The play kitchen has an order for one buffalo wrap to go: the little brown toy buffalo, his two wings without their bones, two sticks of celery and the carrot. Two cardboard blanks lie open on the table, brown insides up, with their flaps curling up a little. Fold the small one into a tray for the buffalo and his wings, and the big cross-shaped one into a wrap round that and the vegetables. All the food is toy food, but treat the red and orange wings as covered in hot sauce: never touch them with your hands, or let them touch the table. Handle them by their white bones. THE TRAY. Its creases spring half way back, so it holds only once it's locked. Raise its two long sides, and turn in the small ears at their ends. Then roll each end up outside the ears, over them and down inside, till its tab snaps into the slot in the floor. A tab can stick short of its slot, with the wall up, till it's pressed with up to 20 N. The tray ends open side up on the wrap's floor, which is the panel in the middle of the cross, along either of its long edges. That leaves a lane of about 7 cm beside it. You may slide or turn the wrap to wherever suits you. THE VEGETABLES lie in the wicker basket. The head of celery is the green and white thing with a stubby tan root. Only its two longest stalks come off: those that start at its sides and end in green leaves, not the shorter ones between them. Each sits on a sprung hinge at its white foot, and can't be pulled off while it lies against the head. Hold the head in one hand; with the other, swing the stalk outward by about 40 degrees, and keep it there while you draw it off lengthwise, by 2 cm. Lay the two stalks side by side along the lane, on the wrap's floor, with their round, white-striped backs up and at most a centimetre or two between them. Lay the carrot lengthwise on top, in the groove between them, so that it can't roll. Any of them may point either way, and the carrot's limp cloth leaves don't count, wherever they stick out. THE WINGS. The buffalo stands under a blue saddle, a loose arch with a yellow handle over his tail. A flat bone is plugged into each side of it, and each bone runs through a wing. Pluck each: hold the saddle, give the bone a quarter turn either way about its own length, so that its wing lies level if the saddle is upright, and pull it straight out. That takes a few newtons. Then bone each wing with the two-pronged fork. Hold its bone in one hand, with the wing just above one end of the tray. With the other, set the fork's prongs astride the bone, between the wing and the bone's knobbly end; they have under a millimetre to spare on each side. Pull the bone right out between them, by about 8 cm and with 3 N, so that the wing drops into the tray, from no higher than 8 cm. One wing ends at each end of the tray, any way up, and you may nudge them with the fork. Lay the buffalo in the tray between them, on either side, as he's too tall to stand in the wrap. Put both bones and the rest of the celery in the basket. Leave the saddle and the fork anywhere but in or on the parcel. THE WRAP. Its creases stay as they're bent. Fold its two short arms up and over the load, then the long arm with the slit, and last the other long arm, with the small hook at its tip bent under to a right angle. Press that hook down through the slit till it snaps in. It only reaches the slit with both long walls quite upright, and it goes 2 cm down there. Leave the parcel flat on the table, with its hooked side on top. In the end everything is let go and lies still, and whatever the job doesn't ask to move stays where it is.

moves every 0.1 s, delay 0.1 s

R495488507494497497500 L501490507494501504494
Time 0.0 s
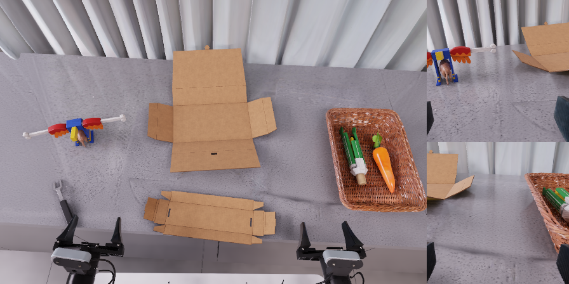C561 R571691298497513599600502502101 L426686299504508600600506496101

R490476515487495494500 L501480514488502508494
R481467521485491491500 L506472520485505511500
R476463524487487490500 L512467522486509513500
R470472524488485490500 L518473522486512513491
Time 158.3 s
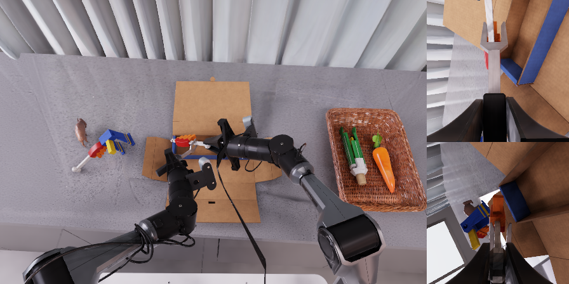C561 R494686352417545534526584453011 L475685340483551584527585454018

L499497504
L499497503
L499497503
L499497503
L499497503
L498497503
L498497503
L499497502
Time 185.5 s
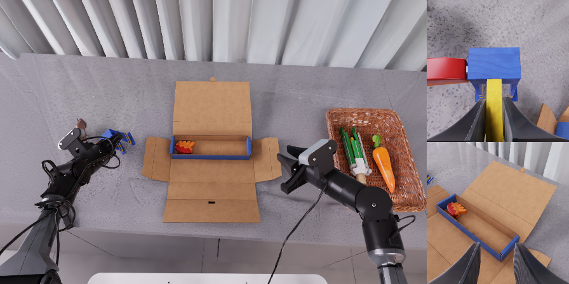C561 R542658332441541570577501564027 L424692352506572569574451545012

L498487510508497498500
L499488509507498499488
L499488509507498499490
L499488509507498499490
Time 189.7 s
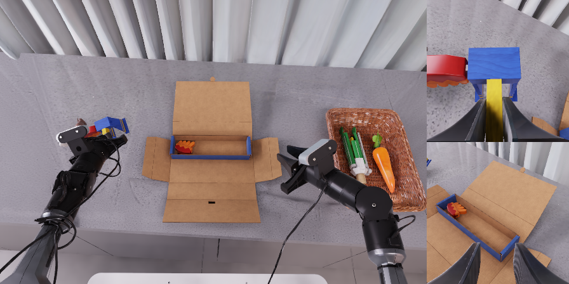C561 R542658332441541570577501564027 L425678354497554584592469523012

L508459504524512517490
L507458503525511517490
L506458502525511517490
L506457501525510517490
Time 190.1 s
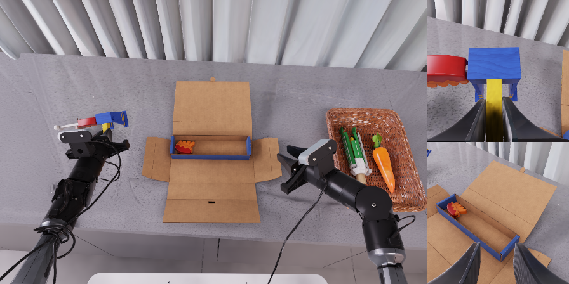C561 R542658332441541570577501564027 L426672354500539592598483507012

L506457501524510517490
L508459500524510517490
L509461499523511517490
L512467498520514517490
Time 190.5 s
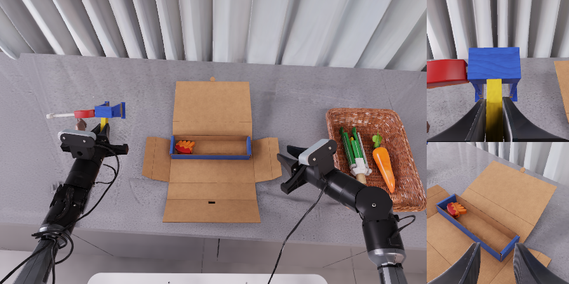C561 R542658332441541570577501564027 L427665355504523597600502495012

L515472497518516517490
R486498502495499505507 L520481497515518516490
R473496504490498510507 L523489498512520514490
R463493505486497514500 L524497500508521513490
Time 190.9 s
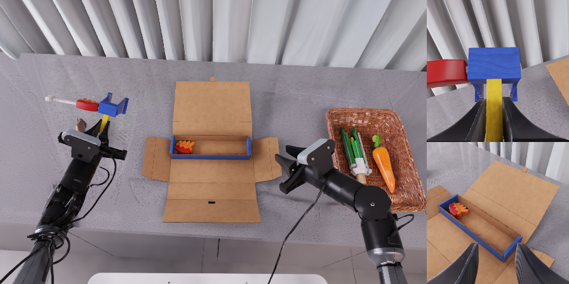C561 R539658332440542568576505565032 L429661354516513598594527481012

R460491506485497514500 L524504500504521511490
R459490506484498514500 L522504501502521510490
R459489506484499514500 L521502502502521509490
R460488506484500513500 L515495501511518523490
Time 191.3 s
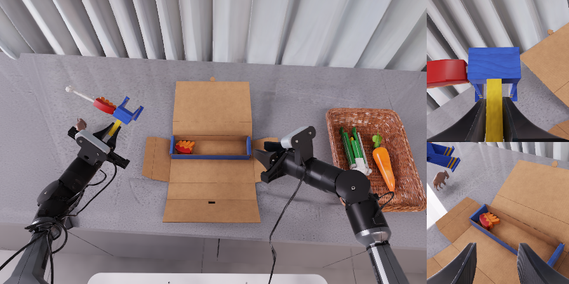C561 R526657334431543558571530563033 L436666355535518592581544461012

R460487505484500513500 L509491501520514536490
R459488505484500512507 L504487501529512547490
R458488505483501512507 L502485502532511550490
R458488506483501512500 L501485502532510551490
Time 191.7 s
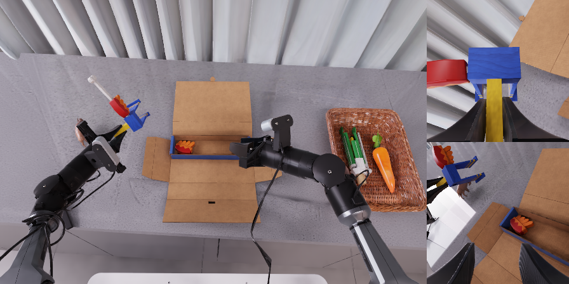C561 R511656336424543549565553555038 L439667354544521588543581459012

R458487506483502512500 L501485502532510550490
R462486505485502511500 L500485503530509547490
R467485504487503509500 L500485503527507540490
R473484503491503508500 L500485503523506532490
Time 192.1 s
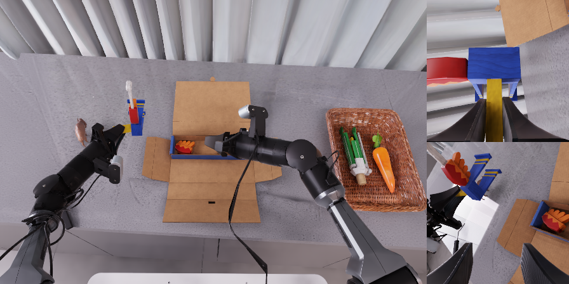C561 R497656339419544540558572539040 L440667354545521587480597488012

R485484501496502505500 L500485503516503517490
R489484500498502504500 L499485503513502511490
R490482500499502504500 L499485503512502509490
R489482500499501504500 L499484503512502509490
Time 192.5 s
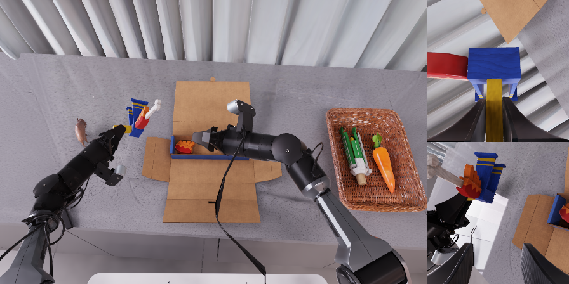C561 R490656340418544537555579529040 L440667354546521587450586506012

R491482500500501503500 L500485503511501507490
R493482499501501503500 L500485503510501505490
R493482498502501503500 L500485503509501504490
R494482497502501503500 L499485503509500503490
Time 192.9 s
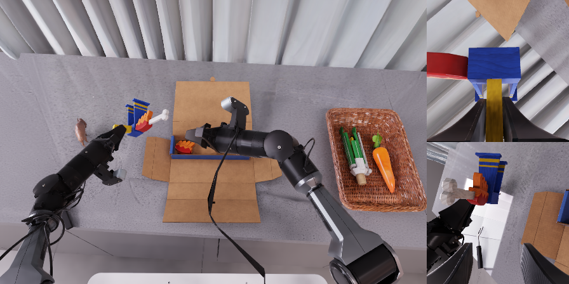C561 R486656341417543535552582523040 L440667353546521586437576516012

R494481498502501503500 L499485503509500503490
R497480499503501502500 L499485503507500500490
R500480498504501502500 L498485503515502515490
R502481497505501501500 L499485503523505531490
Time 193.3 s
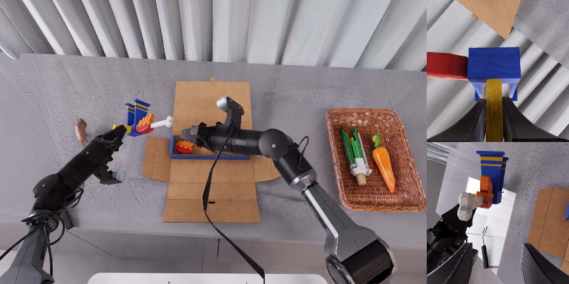C561 R484657341416543534551584519040 L440667353546521586428566522012

R503481497506500501500 L499485503520504526490
R503481497506500501500 L499485503513502510490
R503481497507500501500 L499485503506499497490
R503480497507500501500 L499485502504499493490
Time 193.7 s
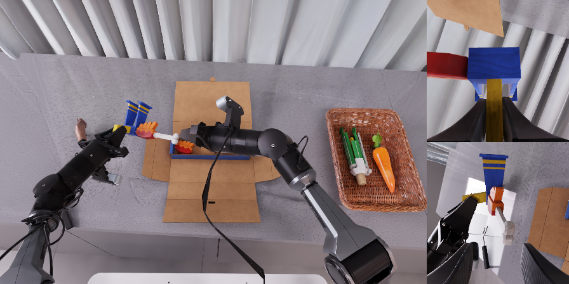C561 R483657341416543534551584518040 L441668353546521586415537537012

R503480497507500501500 L499485502503498492490
R503480497506500501500 L499485503503498491490
R503480497506500501500 L500485503503499491490
R503480497506500501500 L499485503503498492490
R504481496506500501500 L499485502503498491490
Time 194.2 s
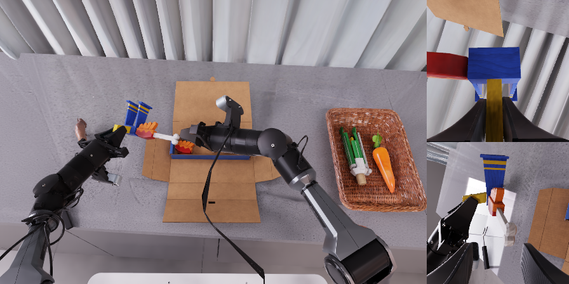C561 R483657341416543534551584519040 L441668353546521586414536537012

R504481496506500501500 L499485503503498491490
R504481496506500501500 L499485503503498492490
R504481496506500501500 L499485502503498492490
R504481496506500501500 L499485503503498491490
R504481496506500501500 L499485503503498491490
R503482496506500501500 L499485503503498491490
R503485497505500501500 L499485503503498492490
R502491499503501500500 L499485503503498492490
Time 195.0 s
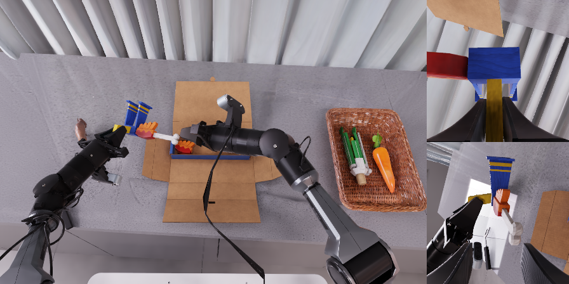C561 R484654341416542535550584521040 L440668353546521586414536537012

R501495500 L499485503503498491490
R501496501 L499485503503498491490
R500495500 L499485503503498491490
R500494500 L499485502503498492490
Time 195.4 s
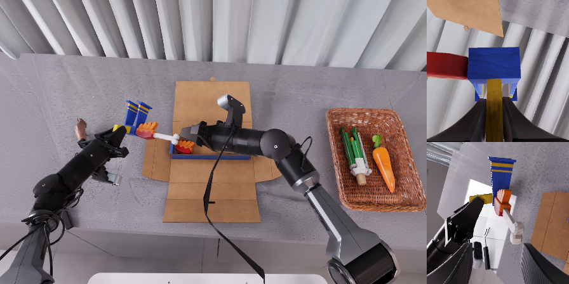C561 R484654340416542535551583522040 L440668353546521586414536537012

R500494501 L499485502503498492490
R501494501 L499486502503499492490
R501495501 L499486502503499492490
R501496501 L500486502503499492490
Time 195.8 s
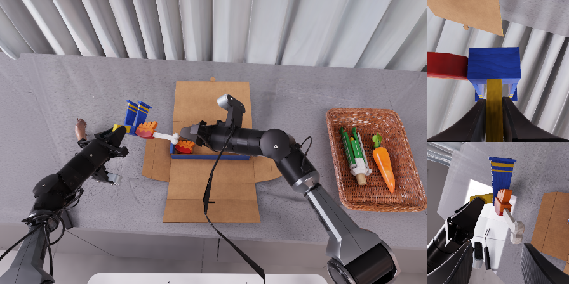C561 R484653340416542535551583522040 L440667353546521586415537537012

R501496501 L500486502503499492490
R501496500 L500486502503499493490
R501496501 L500487502503499493490
R501496501 L500487502503499493490
R501496501 L501487502503499493490
R501496501 L501487502503499493490
R501496501 L500487502503499493490
R501496501 L499487502503499493490
R500497500 L499487502503499493490
L500487502503499493490
L501487502503499493490
